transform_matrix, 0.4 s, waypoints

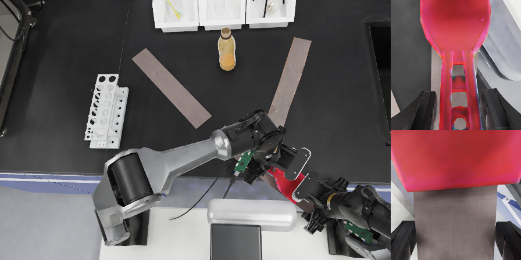R 69 -217 2, 10 15 -98, 80 -60 -1, 64. L 161 -86 88, -6 -14 -99, -83 56 -3, 35. Camera -20 -9 834, 34 14 -93, 4 -99 -14
right matrix: 0.595 0.797 0.104 0.069 0.784 -0.604 0.147 -0.217 0.180 -0.006 -0.984 0.002; gripper: 0.064
left matrix: -0.555 -0.829 -0.063 0.161 -0.818 0.558 -0.140 -0.086 0.151 -0.026 -0.988 0.088; gripper: 0.035

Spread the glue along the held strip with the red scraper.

right matrix: 0.594 0.798 0.103 0.069 0.785 -0.602 0.146 -0.216 0.179 -0.006 -0.984 0.002; gripper: 0.024
left matrix: -0.556 -0.829 -0.064 0.173 -0.822 0.560 -0.105 -0.067 0.123 -0.006 -0.992 0.072; gripper: 0.000
